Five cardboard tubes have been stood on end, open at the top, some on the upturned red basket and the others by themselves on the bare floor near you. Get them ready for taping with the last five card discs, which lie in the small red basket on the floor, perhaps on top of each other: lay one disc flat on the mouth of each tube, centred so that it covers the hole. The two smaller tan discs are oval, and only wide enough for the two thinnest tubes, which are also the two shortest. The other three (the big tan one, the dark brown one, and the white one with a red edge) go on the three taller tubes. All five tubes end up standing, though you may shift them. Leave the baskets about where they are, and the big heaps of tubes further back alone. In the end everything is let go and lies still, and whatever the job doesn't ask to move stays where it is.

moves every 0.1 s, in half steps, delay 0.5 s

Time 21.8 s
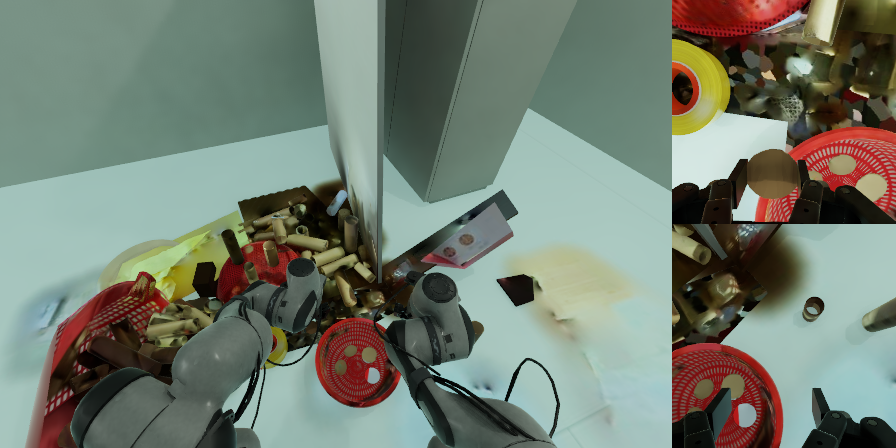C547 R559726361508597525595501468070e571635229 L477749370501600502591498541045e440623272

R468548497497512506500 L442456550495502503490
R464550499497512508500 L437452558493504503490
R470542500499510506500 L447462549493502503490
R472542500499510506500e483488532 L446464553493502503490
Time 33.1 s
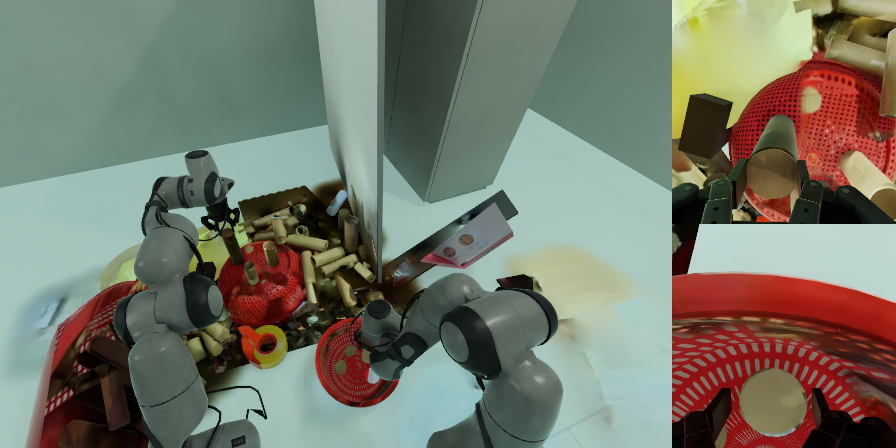C547 R530795362500600500574500433070e574635316 L393723452500600500593500538045e410653334

hold
R500500500500500500460 L500500500500500498515
R500500500500500500460 L500500502500500498515
R500500500500500500460 L500500502500500498515
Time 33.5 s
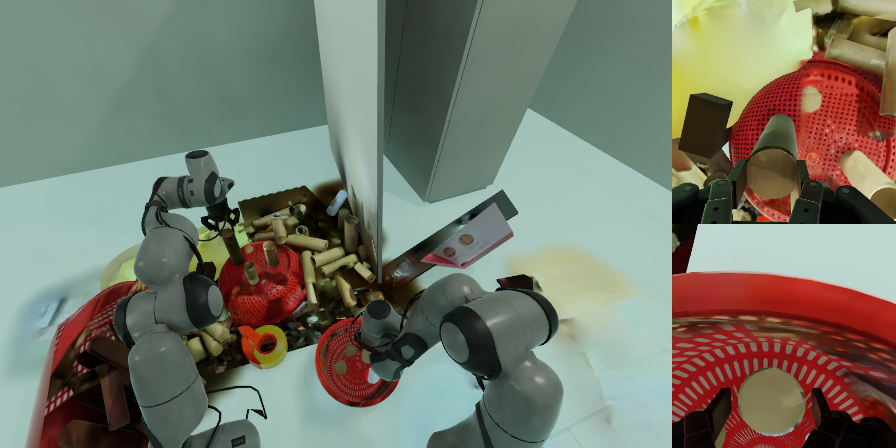C547 R530795361500600500575500433070e574635315 L393723452500600500593500537045e410653333

R500500498498500500460 L500500502500500498509
R503504496498500500460
R500502498498500500460
R502502500498500500460
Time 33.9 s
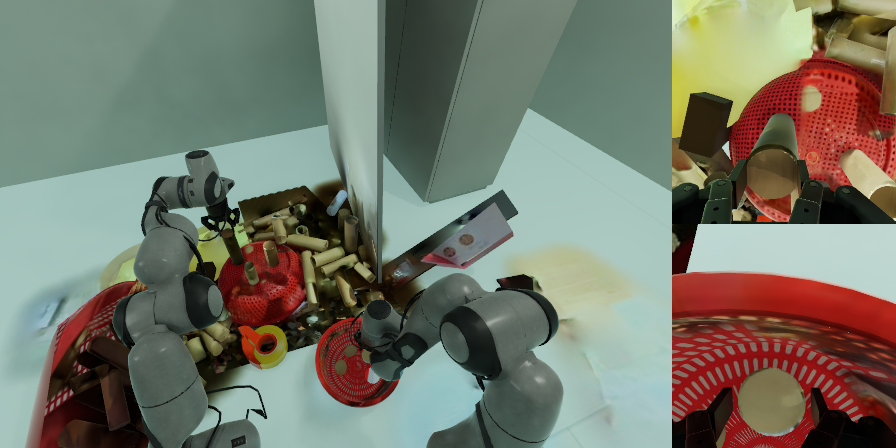C547 R530795362500600500575500433063e574634315 L393723452500600500593500537048e410652333

L504500503
L504500503
L504500503
hold
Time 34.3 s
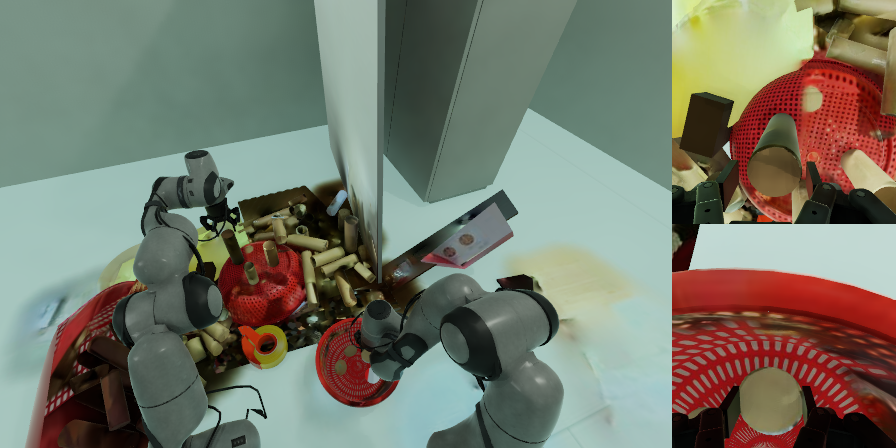C547 R530795361500600500575501433054e574634315 L393723452500600500593500538060e410652333

hold
hold
hold
R500488502 L516486488500500500508
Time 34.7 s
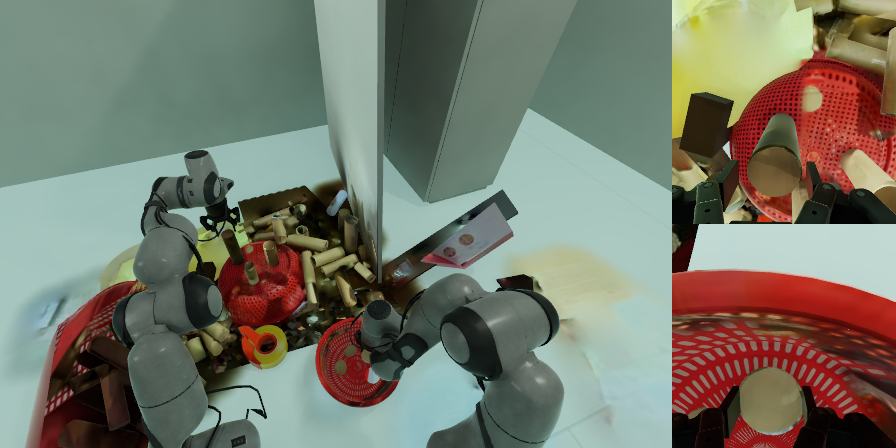C547 R530795361500600500575500433054e574634315 L393723452500600500593500537060e410652333

R500472502 L532472476500500500508
R502454502 L553468457500496500506
R505438505 L567472439500494502500
R511430506505498497490 L575478426499492504500
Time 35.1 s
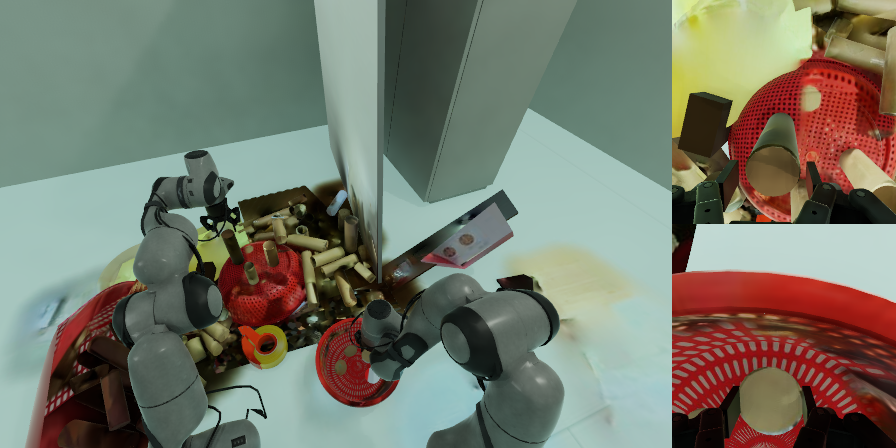C547 R530795361500600500574500433054e575634315 L393723452500600500593500537060e410652333

R516444502507498497490 L553488441499492504500
R520444499507498497490 L553502441501490506500
R523444497507498497490 L555512441503488505500
R524438499507498497490 L566520437503486505500
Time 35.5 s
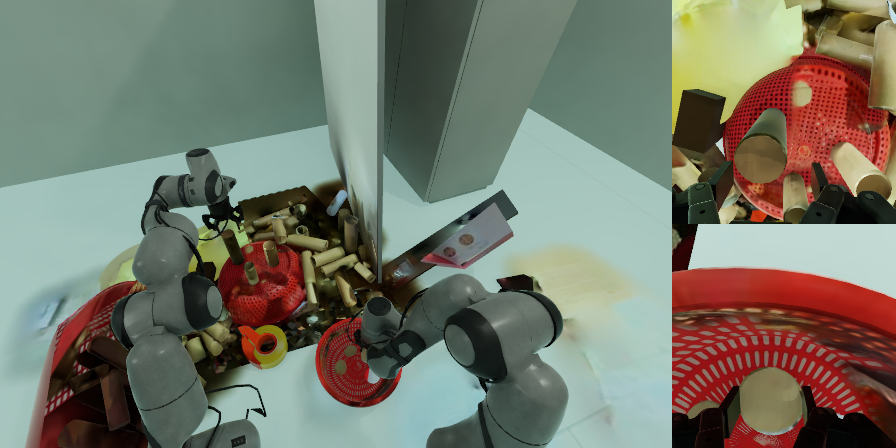C547 R529792361499600497574499433054e575633313 L398720450502600500593498537068e411650331

R524448503507498495490 L550518448503488505500
R528446504507496493490 L550518445505488505500
R530444504507496495490 L555522443505488505500
R530438504507498495490 L563526438505488505500
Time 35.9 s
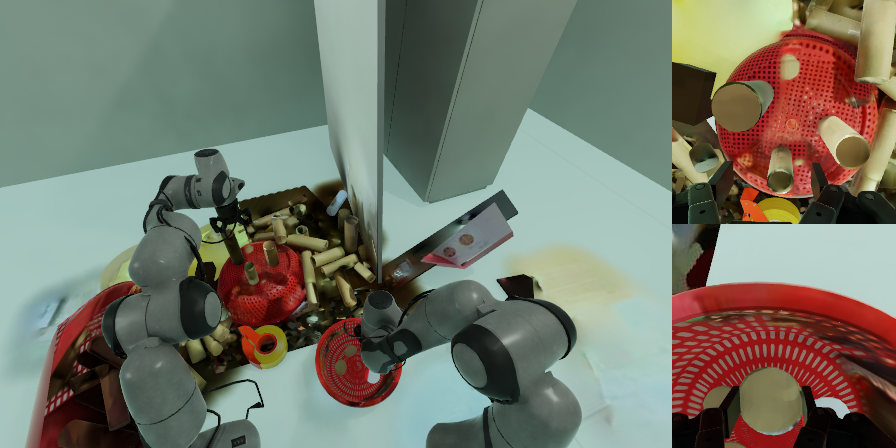C547 R529785361498600497574500433054e575629305 L408717442502600498593499538068e415642324

R527448508509498495490 L547520450505490505500
R529446506509498495490 L550522448505490505500
R532444505507498495490 L550524447505488505500
R534438503507498495490 L559530442505486505500
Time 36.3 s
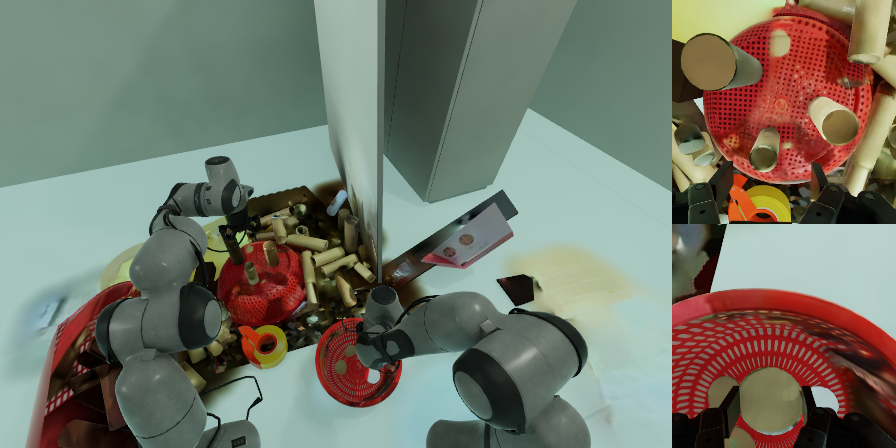C547 R530778361498600497575499433054e572626295 L417720435502600498591499541068e418637318

R527448506507498495490 L545524454508488503500
R531448506509498495490 L547526452508488503500
R534448505507498497490 L550528448508488503500
R540444504506498499490 L559532442506488503500
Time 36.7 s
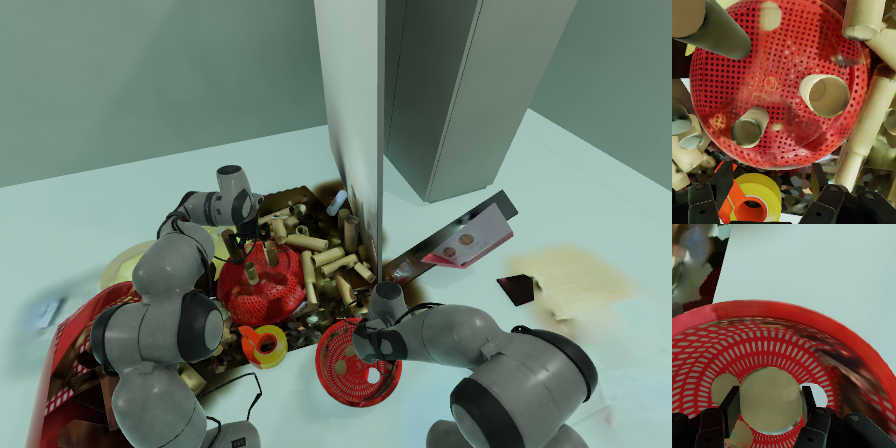C547 R533772361498600497575499434054e568624285 L426723428502600497590500543068e421633312

R532454505506500499490 L545524454506490503500
R536454505507500497490 L547526454508490503500
R538454503507498497490 L549528452508488503500
R544450502506498499490 L558534446508486503500
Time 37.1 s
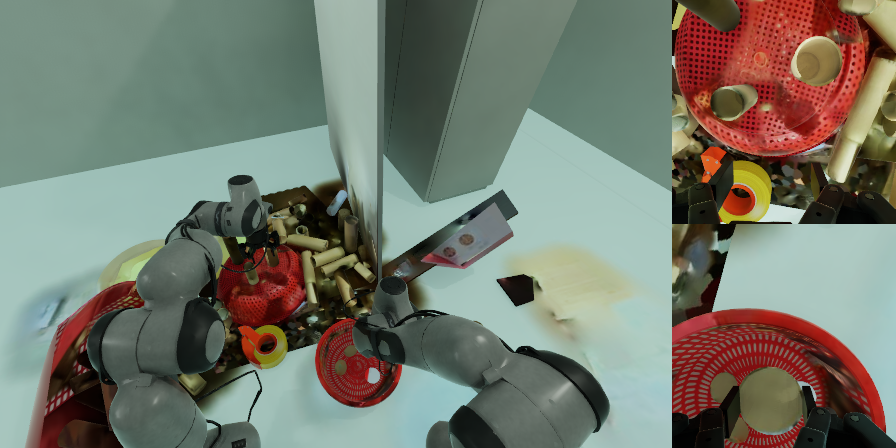C547 R537765361499600497575499434054e566623276 L434727422502600497589500546068e424630307

R534458503506498499490 L544526458508488503500
R538458501506500499490 L547528456508488503500
R542460502506500499490 L547528454508488503500
R548458501506500499490 L556534447508488503500
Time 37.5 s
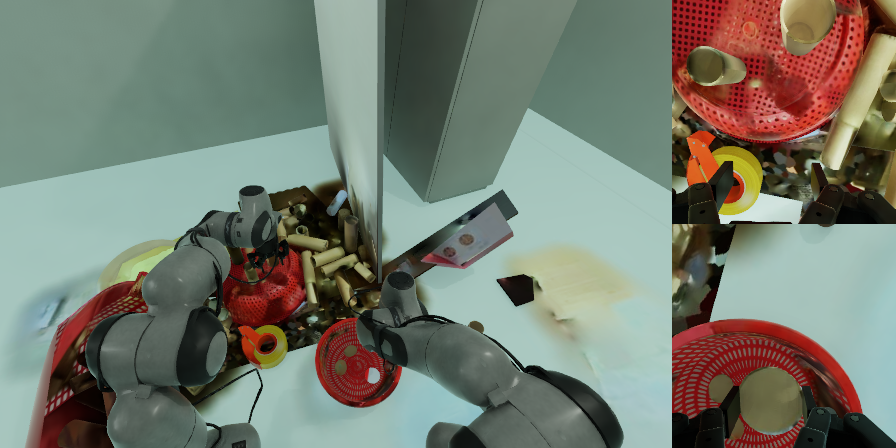C547 R541760361499600497575499434054e565623270 L443731415502600497588500548068e427628303

R538466501506498499490 L542526460508490503500
R542468502506498499490 L546526458508490503500
R546468501 L549528456508488501500
R554466502 L558534450508488501500
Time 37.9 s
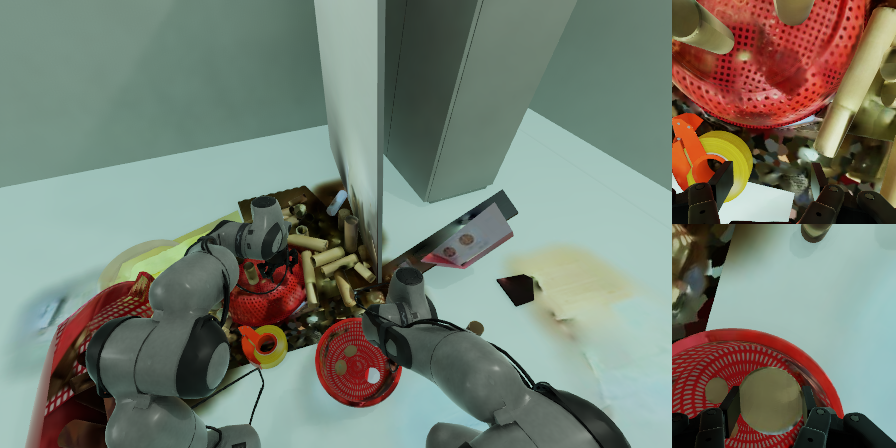C547 R546755362499600497575499434054e564624264 L451736408501600497586501551068e429627300

R546472503 L544526460508490501500
R550474503 L544528458508490501500
R556476502 L548528458508488501500
R566474503 L557534452508488501500
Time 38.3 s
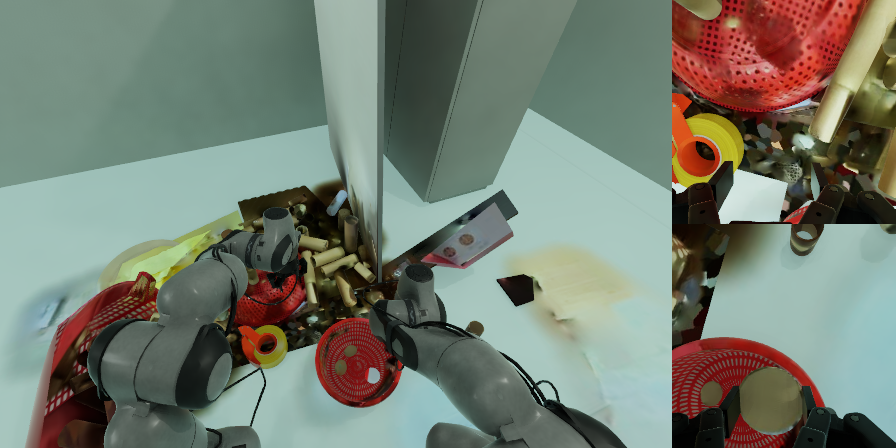C547 R552751362499600498576499435054e564624260 L459741402500600497585501553068e431626297

R556478504 L544526462508490501500
R560480503505498495490 L546528460508490501500
R562482503505498495490 L548528458508488501500
R572482502503498494490 L557534454508486501500
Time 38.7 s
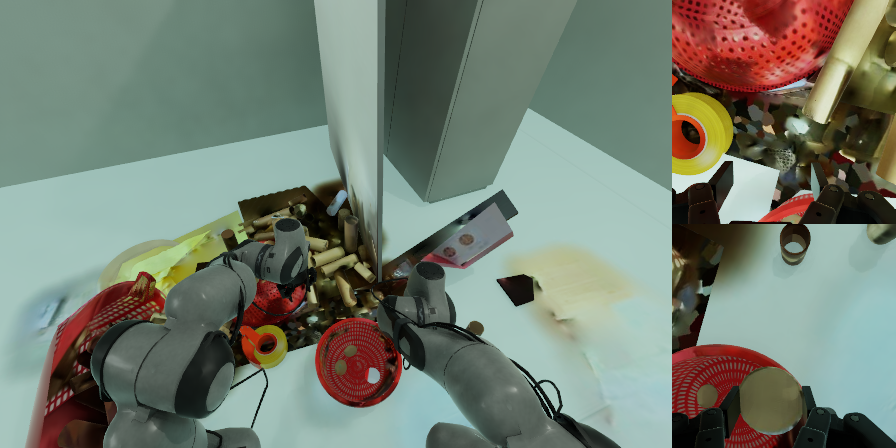C547 R557748361498600498576500435054e564625257 L467746395501600497584501555068e433626295

R560484503503498494490 L544526464508490501500
R562486503503498494490 L546528462508490501500
R564488501503498494490 L550532463508490501500
R572488502503498494490 L559538456508488501500
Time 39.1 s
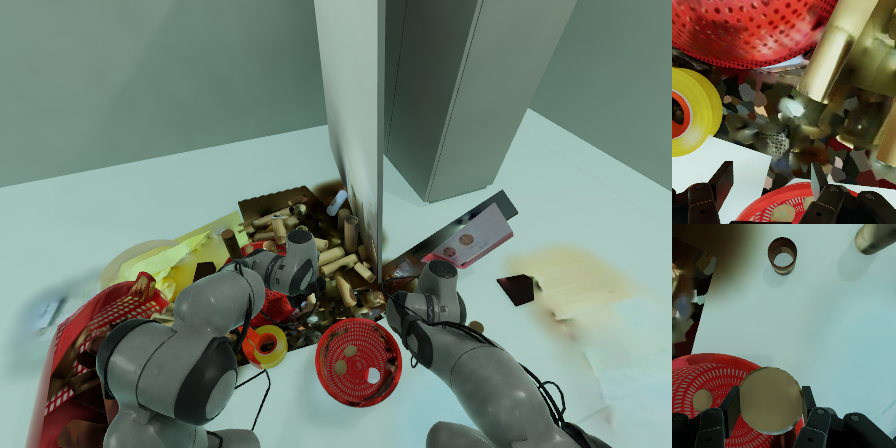C547 R563746362497600498576501435054e564625256 L475750388500600496582502557068e435625295

R561490501503498494490 L545532468508492501500
R563492501503498494490 L549536467508492501500
R564492501503498492490 L551540467508492501500
R570494502503498492490 L560546462508490501500
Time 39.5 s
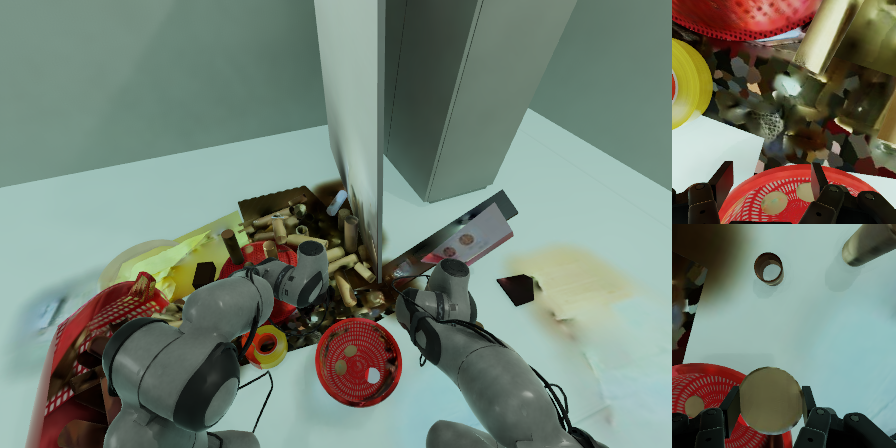C547 R570745362497600498576501435054e564625255 L483755382500600497580502560068e436625294

R558494502503498494490 L548538473506492501500
R560498503503498494490 L551540469506492499500
R564500503503498494490 L555540467506492499500
R572504504503498494490 L564546461508492499500
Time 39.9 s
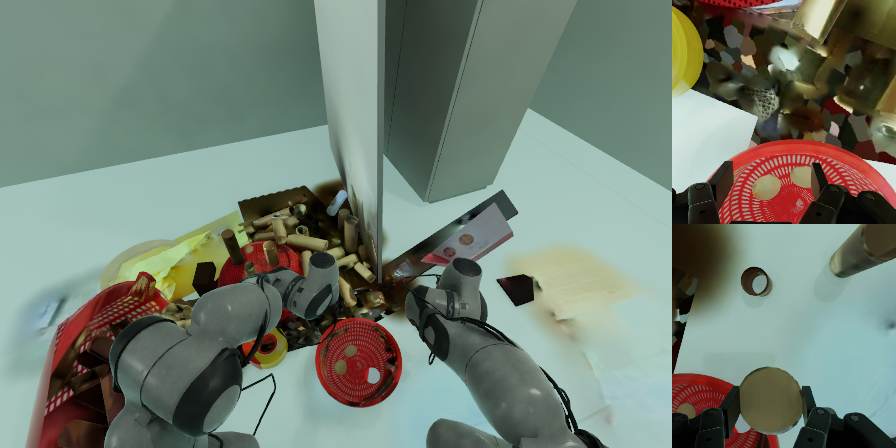C547 R577745362497600498576501435054e565625256 L491759375500600497578502563068e438626294

R560504504503498494490 L551538471508494501500
R562508507503498494490 L555538467506492499500
R563510509505498495490 L559538466506492499500
R571510512505498495490 L568542459506490499500
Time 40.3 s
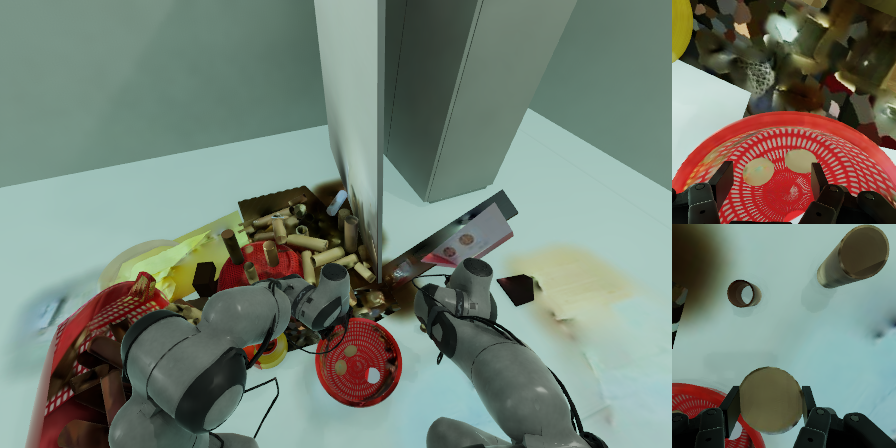C547 R584744362498600498576501435054e565625257 L499764368500600497576502565068e440627296

R561510513505498495490 L555536469506492499500
R563512513505498495490 L559536466504492499500
R564514515505498495490 L565536467505492497500
R568514516503498494490 L572536466507492497500
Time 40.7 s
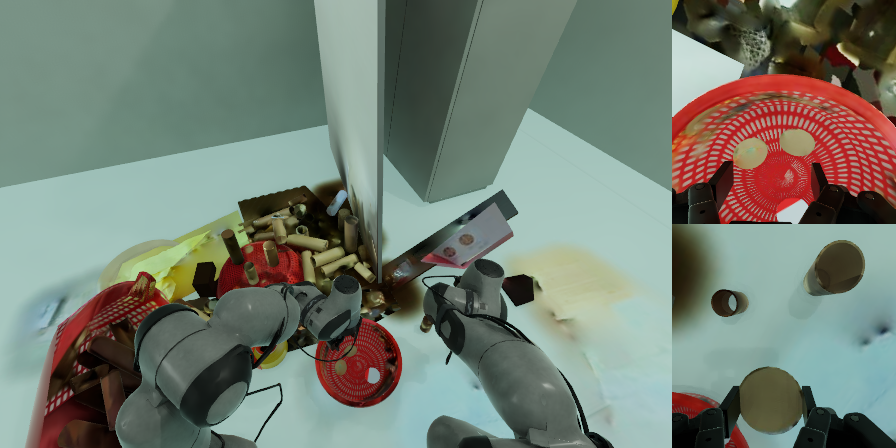C547 R591745361497600498576501435054e565625258 L507768362500600497574502567068e442628299

R561512515503498494490 L560532474507494497500
R554512516503498494490 L556530478504494499500
R550508519505498495490 L549526485504494499500
R548506521505498493490 L544522488505494497500
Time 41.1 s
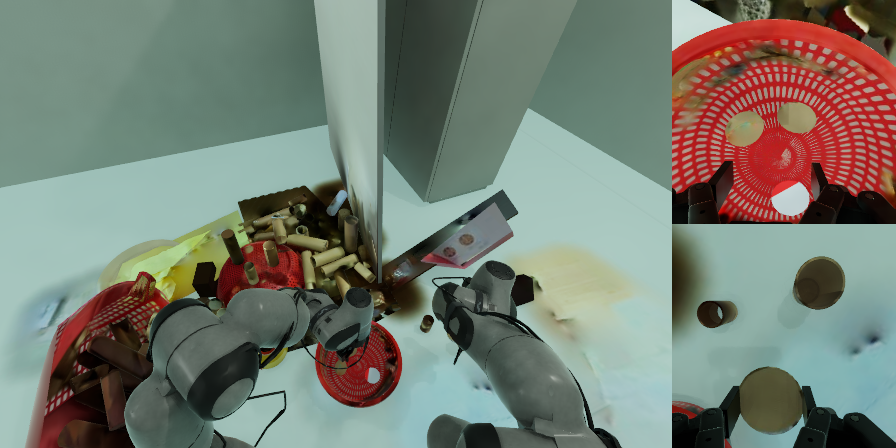C547 R598746360497600498576501436054e567624260 L514773355499600498572502569068e444630302

R546506521505498493490 L540520491507494497500
R542504520503498494490 L535518493507496497500
R540502518503498494490 L531516496507496497500
R538502519503498494490 L529516498505496497500
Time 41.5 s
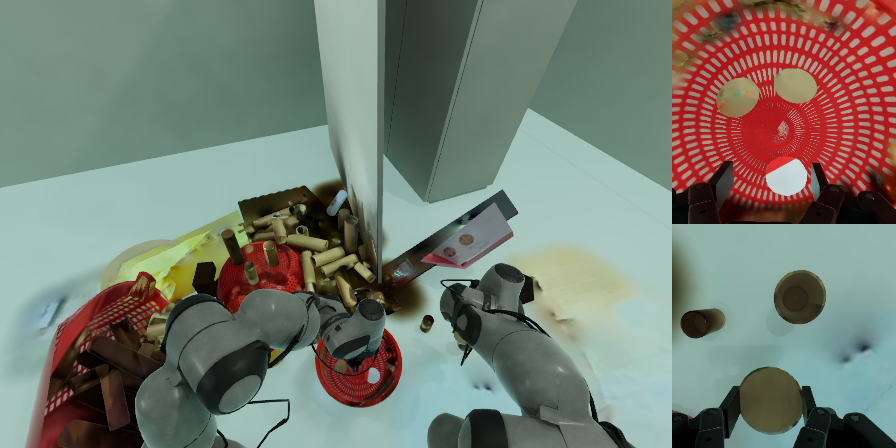C547 R603749360497600498576501436054e568623263 L522776349499600498570502571068e448632305

R538502519503498494490 L528514500505496497500
R536502519505498495490 L526516500506496499500
R536502519505498495490 L527516498506496499500
R532500517505498495490 L522514499506498499500
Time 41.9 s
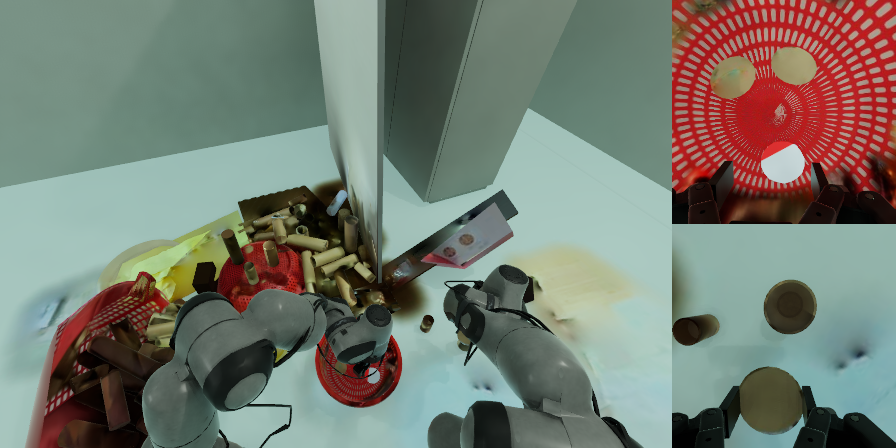C547 R607750360497600498576501436054e570623265 L527778346499600498569502572068e450633306

R530498516503498492490 L518510503505498497500
R526498518503498492490 L513508508505498497500
R526498518503498492490 L511508510507498497500
R524498518503498494490 L511508510507498497500
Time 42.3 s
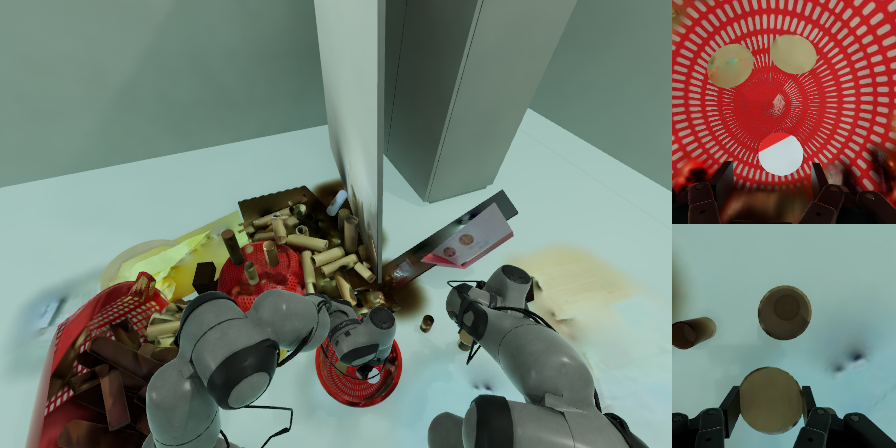C547 R608751360497600498577501436054e571623266 L529779344499600498568502573068e451634307

R524498518505500495490 L511508510507498497500
R520498515 L509508505
R513498510 L506506503
R505500505 L504504501
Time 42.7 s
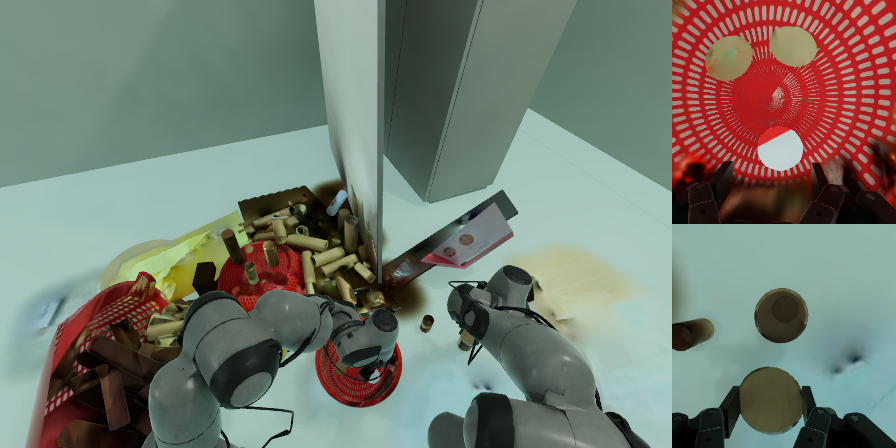C547 R609751360497600498577501436054e571623267 L530780343499600498568502573068e452634308

hold
hold
hold
hold
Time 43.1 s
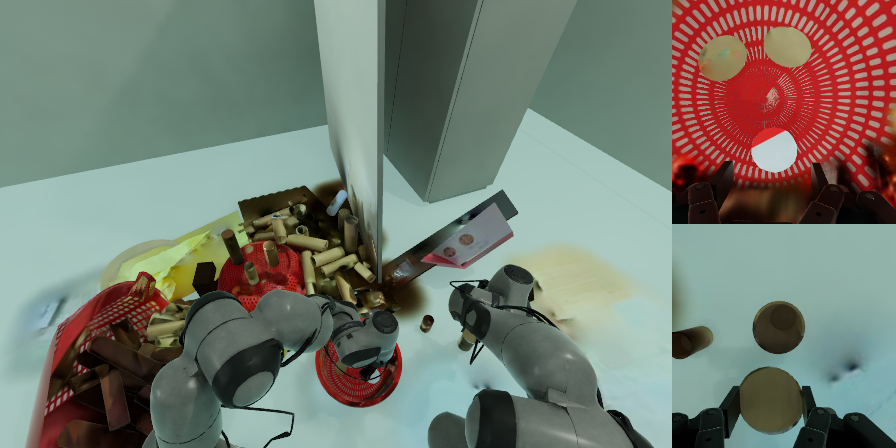C547 R612751362499600500577501436054e572622268 L531780344500600500568500574068e453635308

R516504518 L496516499
R530506533 L494530497
R538510542 L495540495
R540518542 L495548493
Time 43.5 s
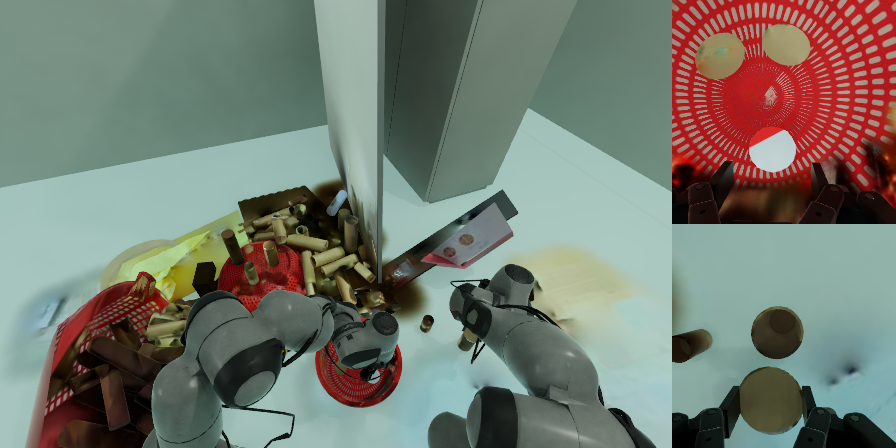C547 R613751362499600500577501436054e573622269 L532781344500600500567499574068e453635308

R535522537 L497546493
R528522530 L499540494
R523518523 L501534496
R518514519 L502524498
R512514512 L502520500
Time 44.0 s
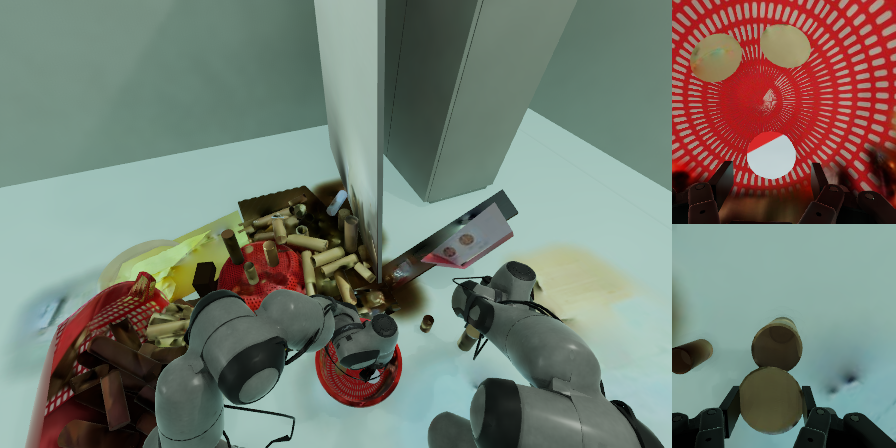C547 R616751366500600501577500436054e575622272 L531784344500600501568499574068e455637310

R509516507 L504516501
R506518503 L504516501
R506520501 L504518501
R504514501 L502514500
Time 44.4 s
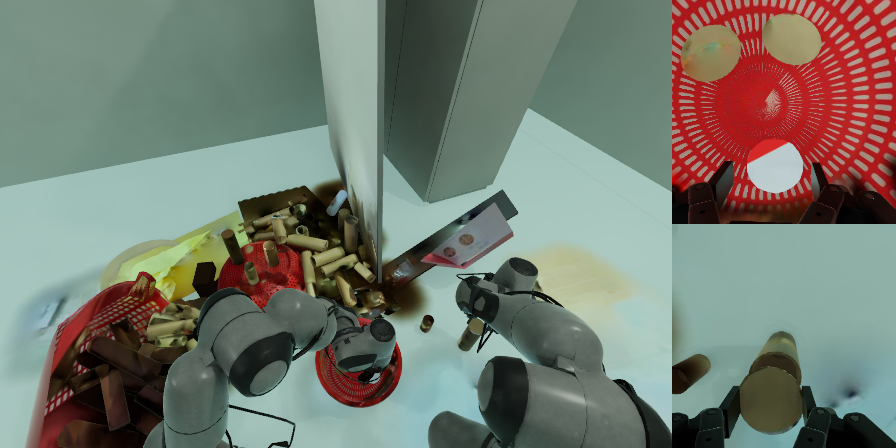C547 R620754370500600501577501436054e579622278 L531790344500600501568500574068e457639313

R504508499 L502508500
R504504499 L502504500
R504500499
R504500499
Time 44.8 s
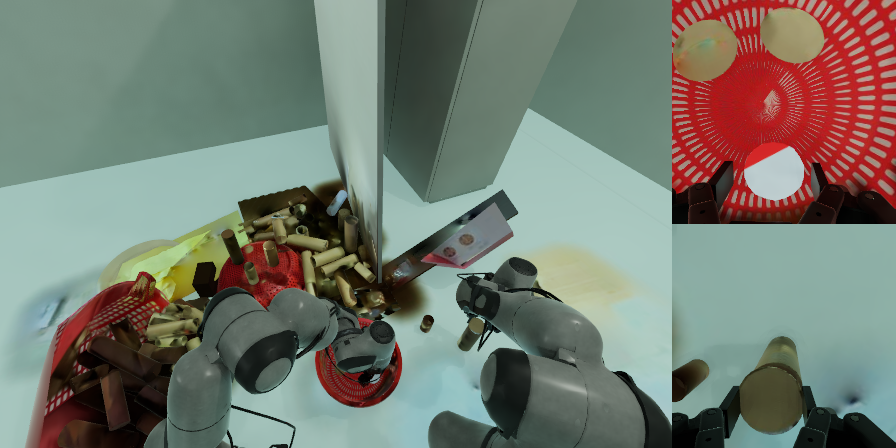C547 R621756372500600500577501436054e581622281 L531793344500600501568499574068e458641314

R504500499
hold
hold
hold
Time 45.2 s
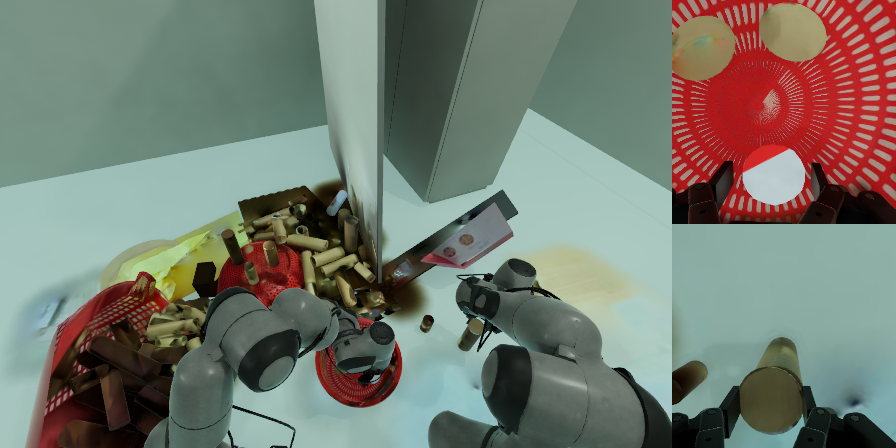C547 R621757372499600500577501436054e582623282 L531794343500600500568500574068e459642315

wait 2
R498500500498498500515 L500500500498500500460
R498500500498498500515 L500500500498500500460
R498500500500500500515 L500500500498500500460
R498500500500500500510 L496496497498500502460
L495500495498500502460
